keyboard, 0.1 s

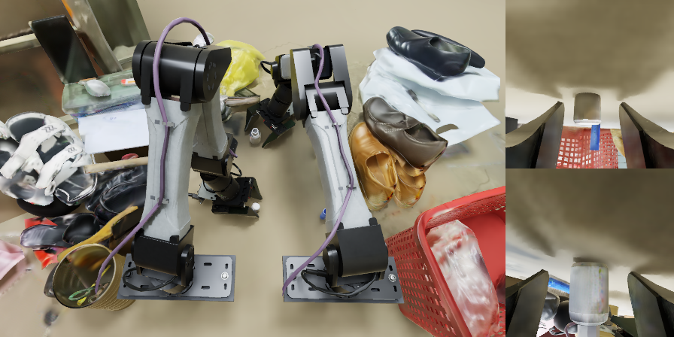R 4 719 528, -37 92 -12, 69 18 -70, 72. L -4 728 294, 34 94 -7, 19 0 98, 50. Camera 743, -1 87 49, 100 1 0

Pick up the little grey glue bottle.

R> x1 L> x1
